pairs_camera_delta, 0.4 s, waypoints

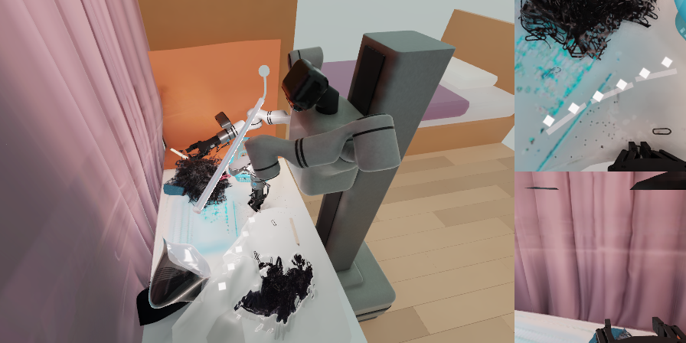R -289 -76 1136, -86 49 -15, -45 -59 67, 62. L -1 152 1075, -3 73 68, 70 -48 54, 10. Camera 840, 0 -74 -67

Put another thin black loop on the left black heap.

L: position x=-2 y=-25 z=-12 rotation rx=+2.6 ry=-0.2 rz=+0.5 grip=-10
